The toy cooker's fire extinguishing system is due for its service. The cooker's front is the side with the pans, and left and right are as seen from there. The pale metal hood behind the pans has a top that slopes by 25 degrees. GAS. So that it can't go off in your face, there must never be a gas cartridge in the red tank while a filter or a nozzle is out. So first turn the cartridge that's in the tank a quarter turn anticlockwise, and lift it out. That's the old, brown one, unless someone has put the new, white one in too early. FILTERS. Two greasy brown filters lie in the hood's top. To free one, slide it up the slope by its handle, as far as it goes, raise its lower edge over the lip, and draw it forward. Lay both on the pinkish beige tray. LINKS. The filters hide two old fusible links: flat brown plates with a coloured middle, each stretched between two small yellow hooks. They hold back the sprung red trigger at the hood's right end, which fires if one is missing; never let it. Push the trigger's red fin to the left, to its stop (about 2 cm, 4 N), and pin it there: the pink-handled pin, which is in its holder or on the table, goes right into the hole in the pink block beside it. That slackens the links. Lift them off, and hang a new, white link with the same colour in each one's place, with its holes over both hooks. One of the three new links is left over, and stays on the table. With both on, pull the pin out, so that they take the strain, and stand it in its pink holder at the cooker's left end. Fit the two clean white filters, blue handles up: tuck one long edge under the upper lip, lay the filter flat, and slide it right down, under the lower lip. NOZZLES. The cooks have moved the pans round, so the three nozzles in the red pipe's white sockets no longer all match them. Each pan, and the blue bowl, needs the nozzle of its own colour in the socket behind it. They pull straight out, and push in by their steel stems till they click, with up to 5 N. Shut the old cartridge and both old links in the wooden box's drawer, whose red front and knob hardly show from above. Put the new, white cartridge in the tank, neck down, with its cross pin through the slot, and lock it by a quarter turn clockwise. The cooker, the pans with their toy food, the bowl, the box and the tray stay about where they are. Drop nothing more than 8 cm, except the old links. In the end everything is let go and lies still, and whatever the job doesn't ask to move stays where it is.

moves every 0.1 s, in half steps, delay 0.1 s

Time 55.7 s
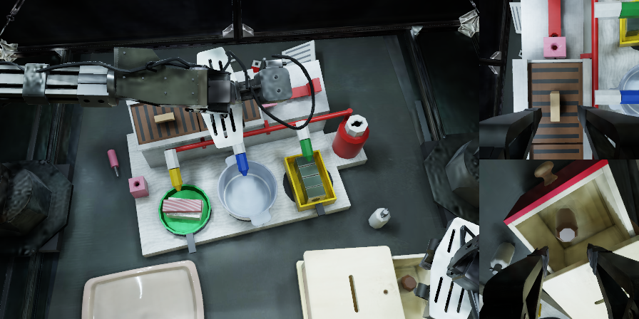C565 R570673275501600500456500410037 L491656350517588544480459589038

L489522524502498494500
L492514517
L493508512
L495498506501498496462
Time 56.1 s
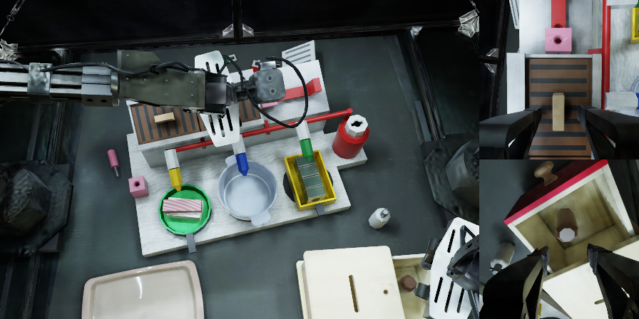C565 R570673275501600500456500410037 L490662354518588545479459589031

L496494505500498497462
L495492504500498497476
L493494502500498497489
L493492502500498497489
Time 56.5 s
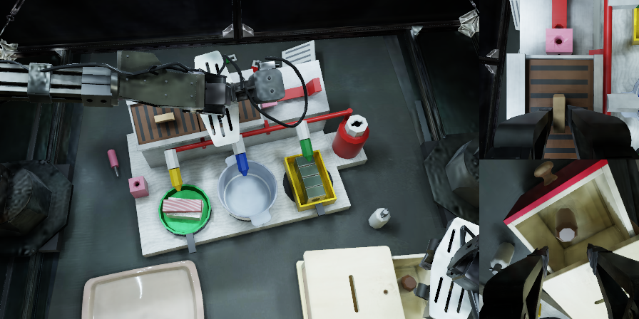C565 R570673275501600500456500410037 L490662354519587545479459589012

L495492504500498497489
L489488514
L486482525501494498490
L482476537501492498490
L479472547501490498490
L482474544501490498490
L484476538502490497490
L488472529492492494490
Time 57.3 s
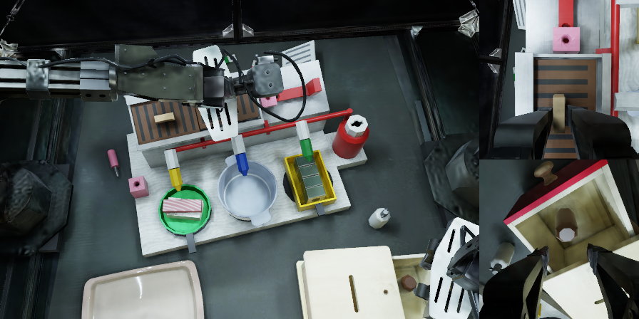C565 R570673275501600500456500410037 L489661356518588545479459589012

L488468526480494490490
L489462524474492488490
L489460524472492487490
L492464524483492490490
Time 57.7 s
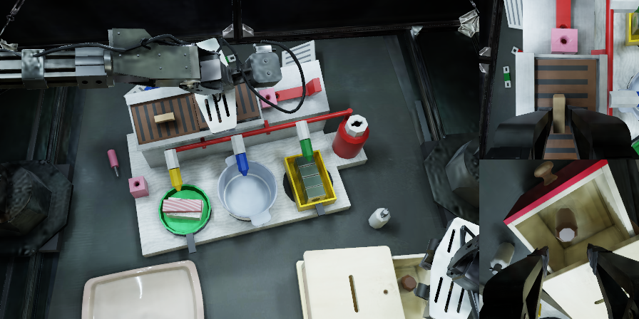C565 R570673275501600500456500410037 L489659355521593531478473594012

L489468527493492492490
L493474512499494494490
L497482498501496496490
L501486486501498496490
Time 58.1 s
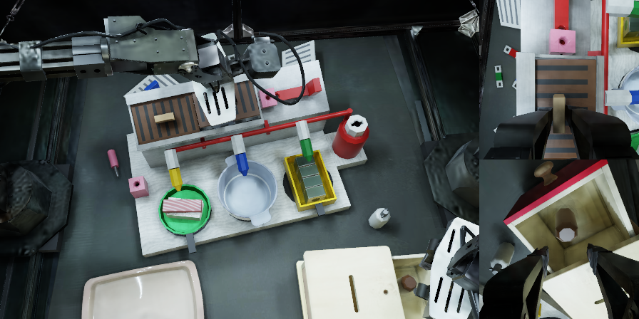C565 R570673275501600500456500410037 L489659355521594528476477595012

L506490472501500496490
L508494463501504496490
L508496456500506497490
L508496463500506497490
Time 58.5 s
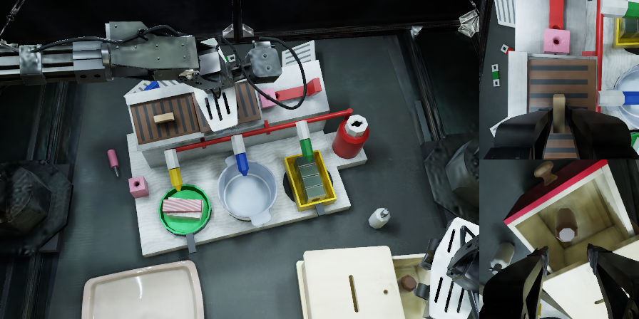C565 R570673275501600500456500410037 L490660351522594527477478595012

L506486472
L503478480
L503468480501500496490
L506462479
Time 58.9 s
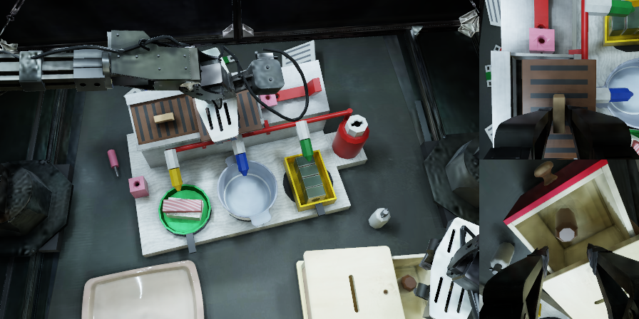C565 R570673275501600500456500410037 L490660348521594527478478595012

L508462483
L507466488502500494490
L505472494502500494490
L506472495502500494490
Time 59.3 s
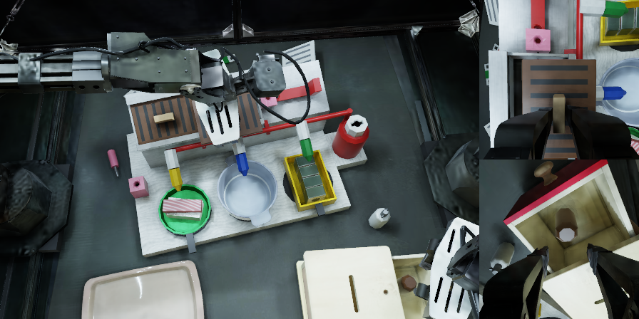C565 R570673275501600500456500410037 L490658346520594527477478595012

L506472495500500493490
L506474495500500493490
L506474495500502493490
L508474493500502493490
L506474495500502493490
L506474495500502493490
L506476495500502493490
L507476498502500494490
L506474495502500494490
L506476495500502493490
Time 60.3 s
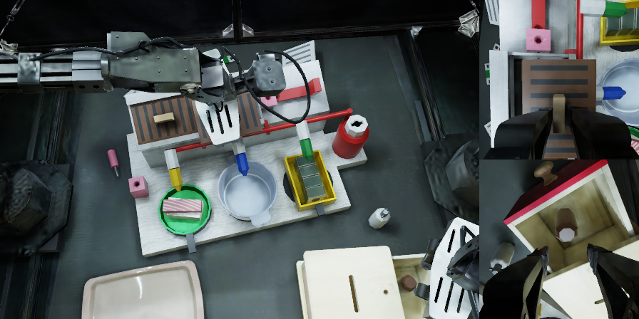C565 R570673275501600500456500410037 L490658346520594527477477595012

L506476495500502493490
L506476495500502493490
L505478496502502494490
L506476495502502494490
L505476494502502494490
L506476495500502493490
L505476494500502493490
L506476495500500493490
L504476495502502494490
L505476494500502493490
L508472476499512494490
L510470457498520496490
L510472430497532498490
L510478414495538496490
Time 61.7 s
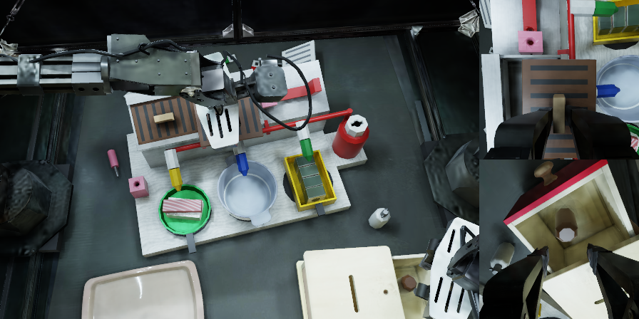C565 R570673275501600500456500410037 L492658341521595524487478597012

L506476432496530495490
L501486433496528495490
L497490428495534496490
L498490440495528496490
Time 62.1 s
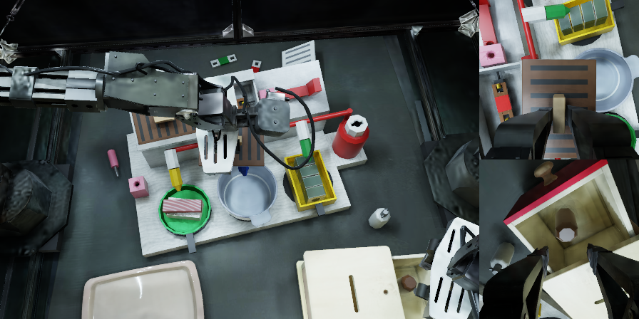C565 R570673275501600500456500410037 L493659330524596517506481598012

L494494432495530496490
L489496429495534496490
L490492440495528496490
L488494433494530495490
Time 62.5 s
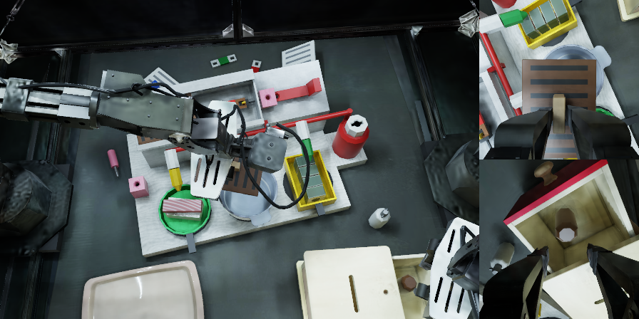C565 R570673275501600500456500410037 L492662319525596510524484596012

L484500428494534498490
L485496441494528498490
L481500435494530498490
L478502430492534497490
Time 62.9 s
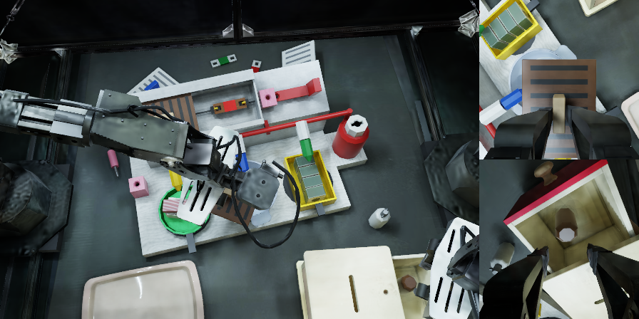C565 R570673275501600500456500410037 L490666309524597503541487590012

L481498443495528496490
L478498436492530497490
L472504431492534497490
L477500445494526498490
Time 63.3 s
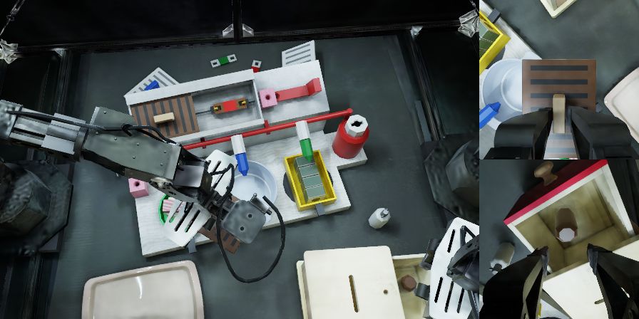C565 R570673275501600500456500410037 L485670298522597495559491580012

L473500439494528498490
L466506436494534498490
L471500445492528497490
L466504442491530498490
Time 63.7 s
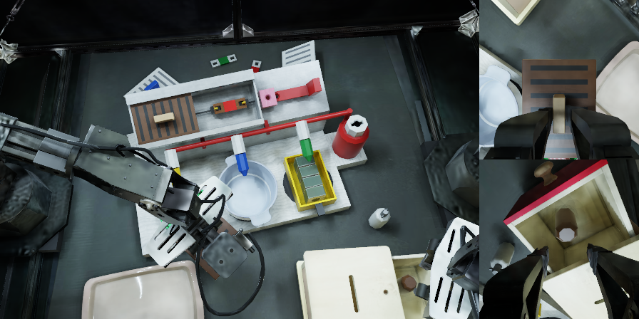C565 R570673275501600500456500410037 L481673290519598490571493570012

L460508440491534498490
L466504452494526498490
L461506445493528500490
L455512443493534500490
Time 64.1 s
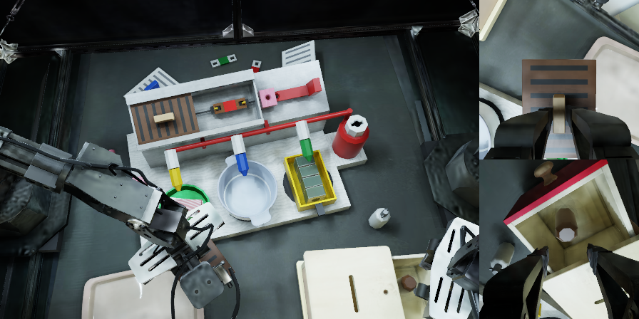C565 R570673275501600500456500410037 L476677282516598484582496557012

L462508454493528500490
L459510454493528500490
L458514456491530498490
L460512460493526500490
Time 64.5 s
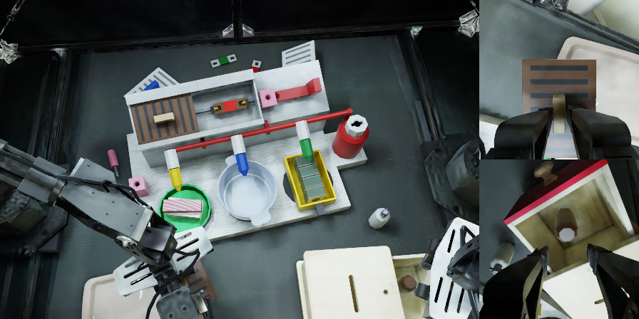C565 R570673275501600500456500410037 L469682275510597479591499541012

L465512463493524500490
L472510474494520498490
L475512476493516500490
L480510480496514499490
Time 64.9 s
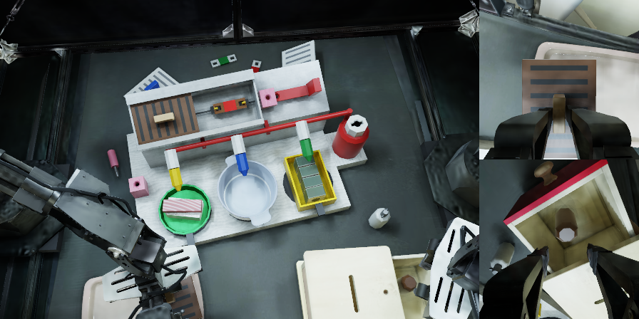C565 R570673275501600500456500410037 L465685270507597475596500529012

L480510483497512500490
L482506484497510500490
L485508486496508502490
L487510490496508502490
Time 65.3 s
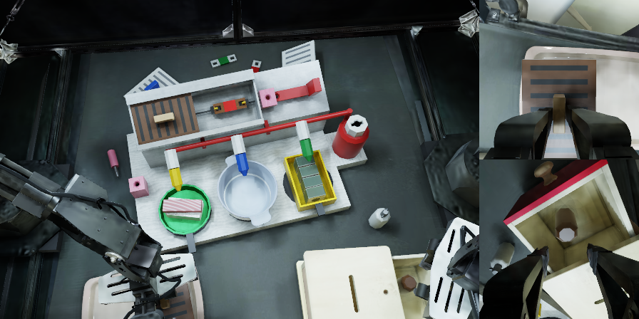C565 R570673275501600500456500410037 L463687269506596474597501524012

L489512492497510500490
L490510493497508500490
L492504494
L494500495
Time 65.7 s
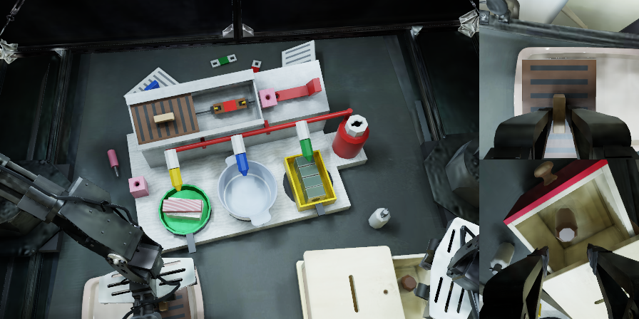C565 R570673275501600500456500410037 L462690268504596473598501519012

L492498497
L494496495
L494496495
L494496495
L494496495
L494496495
L495496494
L494496495
L494496495
L494496495
L494496495
L494496495
L495496496
L495496496
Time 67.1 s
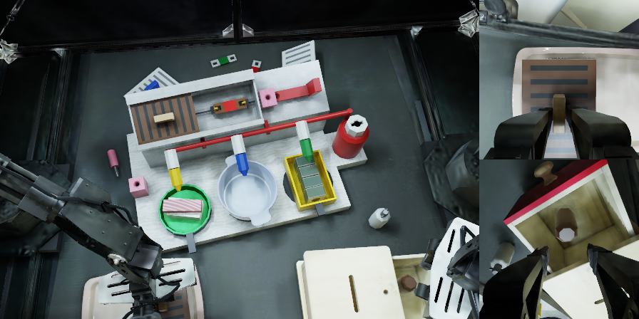C565 R570673275501600500456500410037 L462690268504596473598502519012

L494510495
L495524494
L493532492
L493534492
L494530495
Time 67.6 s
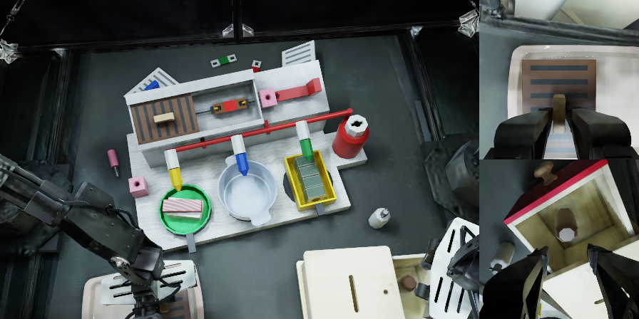C565 R570673275501600500456500410037 L461695268504596473598501519012

L495526494
L494516495497502500517
L495506496497502500517
L497502498500502500514
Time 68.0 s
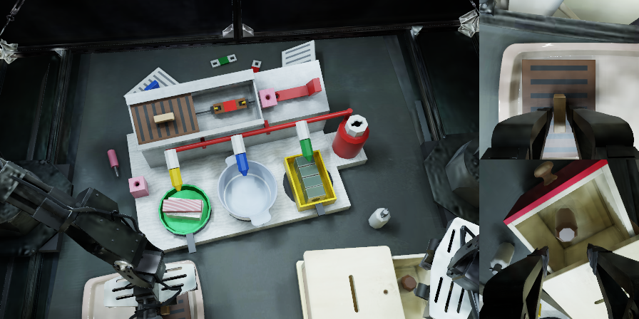C565 R570673275501600500456500410037 L461698267504596472598501518027

hold
L496498499
L496498499
L496498499
L497482498
L497466498
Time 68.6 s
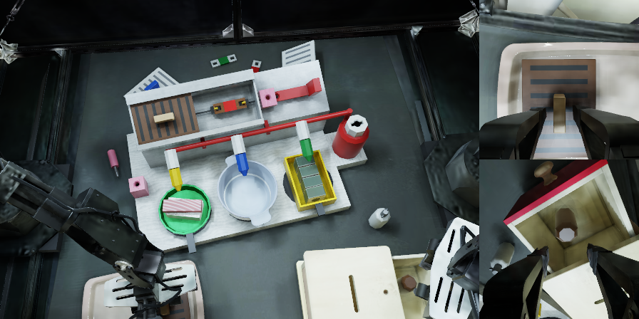C565 R570673275501600500456500410037 L460698268503596473598502518028

L498452499
L504444495
L510436500499490494500
L511434508502478494500
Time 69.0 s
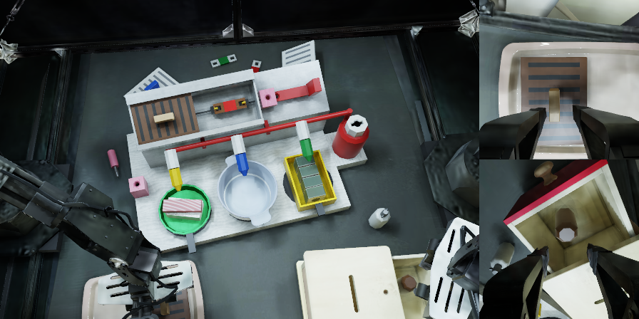C565 R570673275501600500456500410037 L459691269503597474597503523028

L512430527508468493500
L514428541512464491500
L513428552512462491500
L512430560513460490500
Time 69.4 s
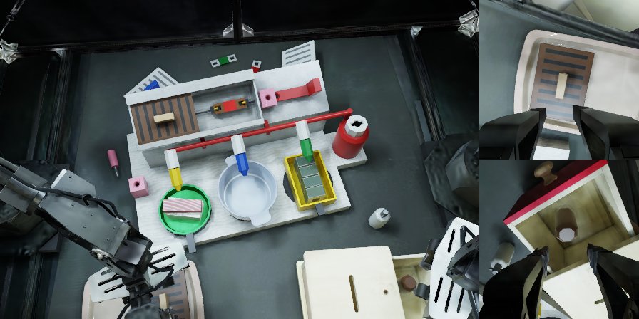C565 R570673275501600500456500410037 L460682276509598483590499545028

L514434568512458491510
L515436569513458490510
L514438571512458491505
L516440572513458490500
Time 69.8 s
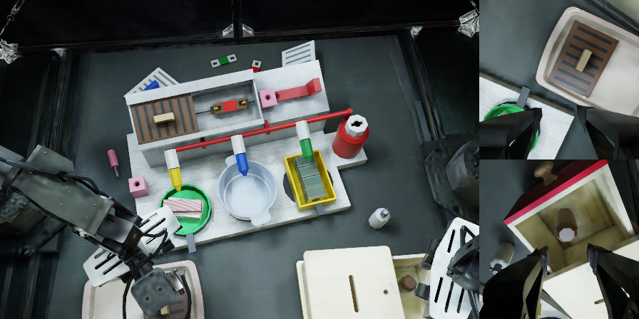C565 R570673275501600500456500410037 L460674287515599494577493564038

L514442574513456492500
L513442575513456492500
L512444577514458491500
L511446578514456491500
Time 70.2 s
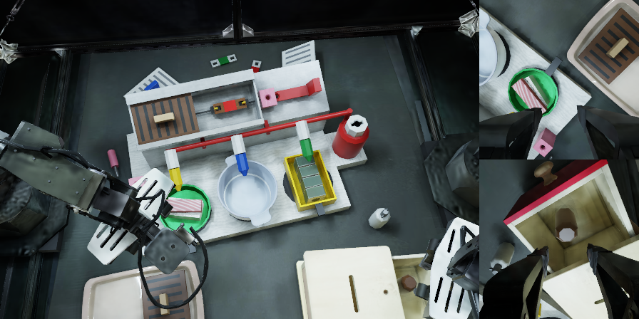C565 R570673275501600500456500410037 L461666300517598507557485581038

L512446577513456490500
L511446578513456490500
L511450581513456492500
L510452583513456492500
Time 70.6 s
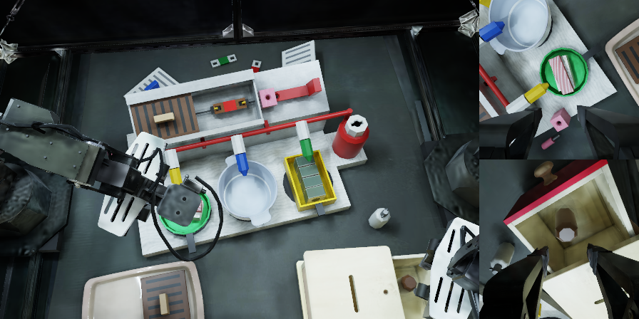C565 R570673275501600500456500410037 L461660313516597519533476591038

L510454583514456491500
L507458583516456492500
L507464580515458494500
L507472573514462495500
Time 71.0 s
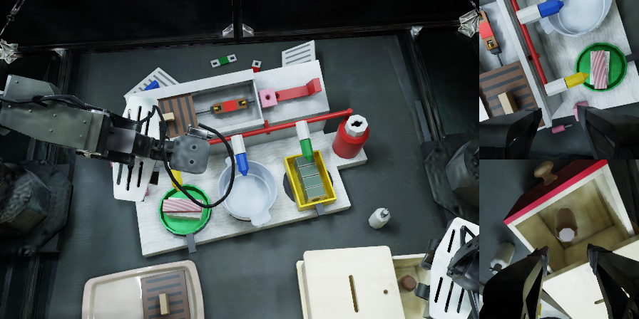C565 R570673275501600500456500410037 L461654327512594531507468594038

L508478559511470496500
L507484550508476496500
L506488542508480496500
L505490536506482495500
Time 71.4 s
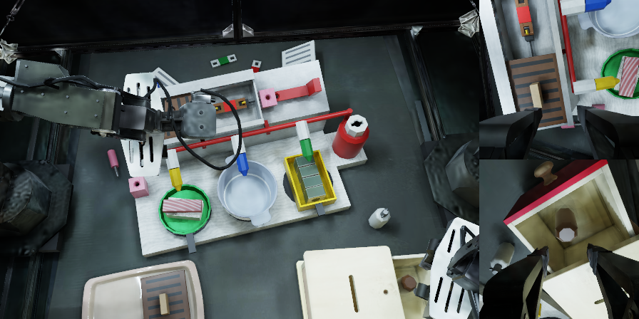C565 R570673275501600500456500410037 L461652336507592537492463593038

L504492531506484495500
L507490528505486496500
L509490522505490496500
L505494519505490496500
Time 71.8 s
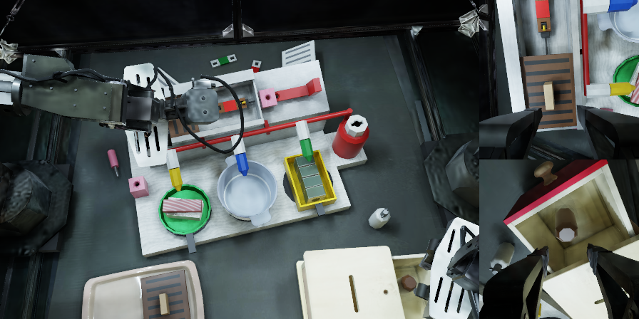C565 R570673275501600500456500410037 L461652340505591540485461591038

L505498519505490496500
L505502519505490496500
L504500515502492497500
L502498511502494497500
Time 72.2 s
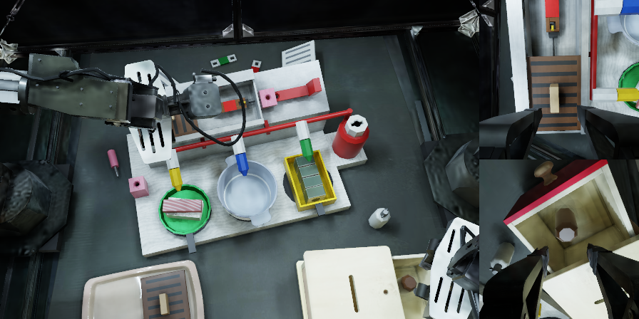C565 R570673275501600500456500410037 L461653342504591542481460589038

L502496507
L502496507
L502496507
L501498506
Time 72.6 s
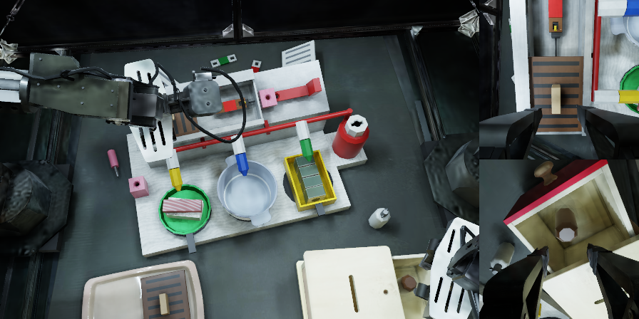C565 R570673275501600500456500410037 L462653342504591542480460589038

L501498506
L502496507
L501496506
L502496507
L502496507
L501496506
L501496506
L502496507
L502496507
L504496505
L501512516
L499524524
L497538528
L495544529
L496536522
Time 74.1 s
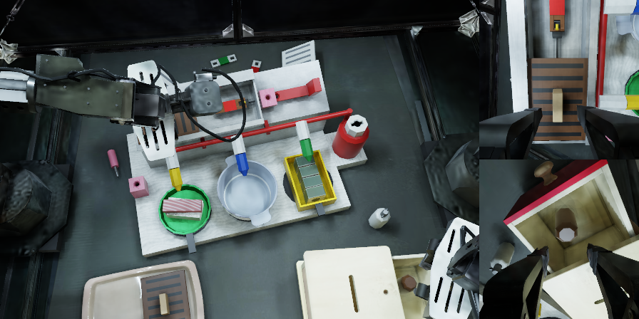C565 R570673275501600500456500410037 L461659345505591542479460589038

L495526519
L496514512503498500462
L500506507503498500462
L498504506502498501477
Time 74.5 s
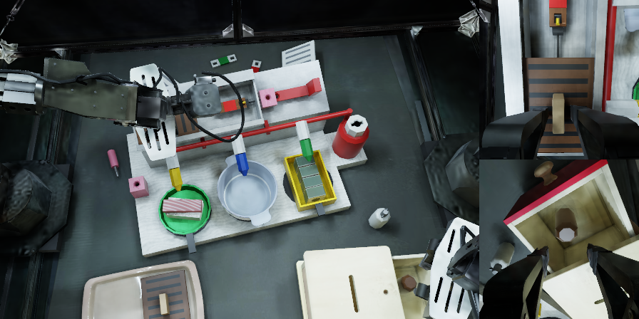C565 R570673275501600500456500410037 L461662347505590543479459589012

L496504505502498501489
L499504504502498501489
L499504504502498501489
L495498514
L491492521502494501490
L491488528503494502490
L489484537503492502490
L490484533503492500490
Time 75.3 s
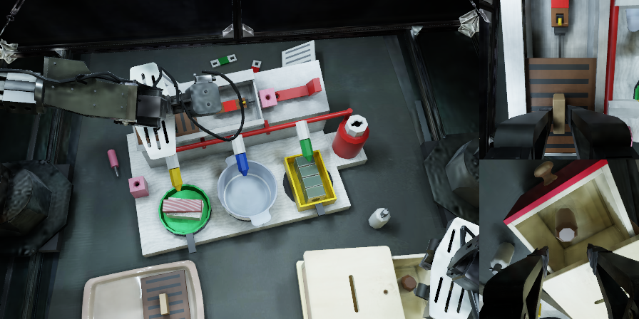C565 R570673275501600500456500410037 L461661348504590543479459589012

L492488527503494500490
L493486520492494497490
L494480518482494494490
L495476516473494492490
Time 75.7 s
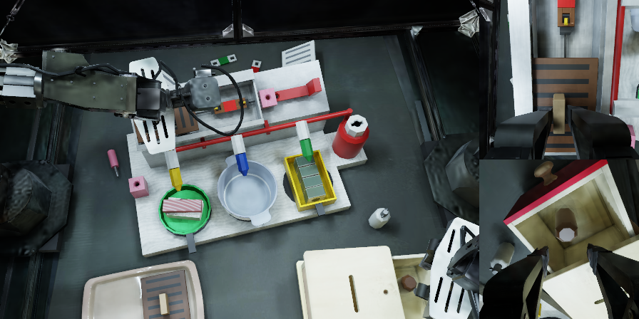C565 R570673275501600500456500410037 L460660349505592538479464591012

L496472515472494491490
L498486499482496494490
L503496482492498494490
L507504470
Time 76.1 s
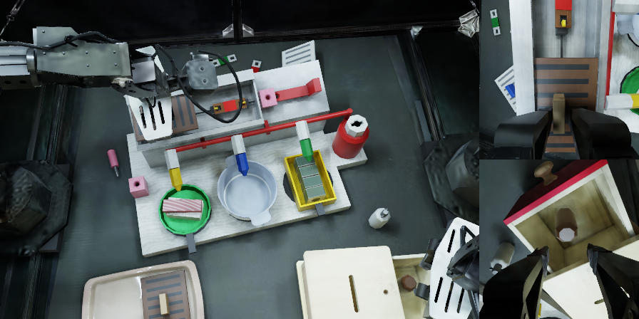C565 R570673275501600500456500410037 L461659348507596526477476594012

L509506464498500496490
L508506463498504499490
L506496472
L506484479
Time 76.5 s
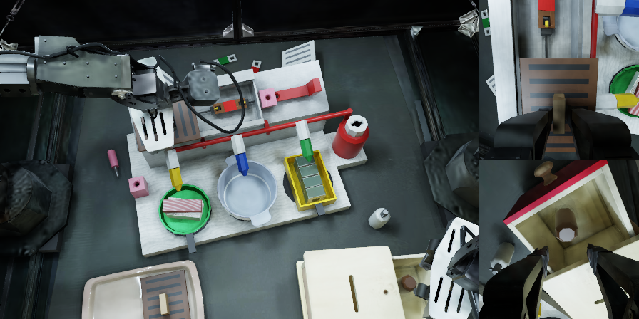C565 R570673275501600500456500410037 L462660343508597525478478595012

L505478481501498498490
L509470479
L510472487
L509478494
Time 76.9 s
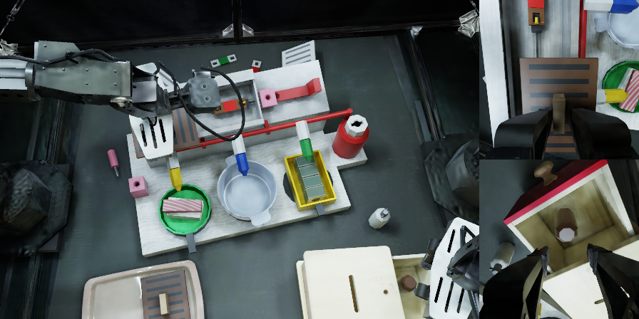C565 R570673275501600500456500410037 L462659339506597525478477595012

L507482500
L509482502
L509482502
L507482500
L507486500
